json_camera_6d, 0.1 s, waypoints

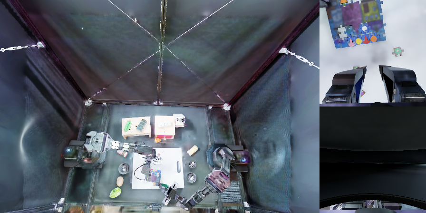R -1 533 1111, -78 -35 52, -57 73 -37, 0. L -56 391 1152, -1 58 82, -96 -25 16, 21. Camera 1252, 4 -44 -90
{"right": {"position": [-0.001, 0.533, 1.111], "rotation": [0.253, 0.591, 0.766, -0.574, 0.729, -0.373], "gripper": 0.000}, "left": {"position": [-0.056, 0.391, 1.152], "rotation": [-0.296, 0.777, -0.556, -0.955, -0.247, 0.163], "gripper": 0.021}}

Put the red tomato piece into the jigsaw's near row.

{"right": {"position": [0.001, 0.534, 1.116], "rotation": [0.263, 0.594, 0.760, -0.578, 0.728, -0.369], "gripper": 0.000}, "left": {"position": [-0.078, 0.361, 1.180], "rotation": [-0.315, 0.765, -0.561, -0.948, -0.288, 0.140], "gripper": 0.022}}
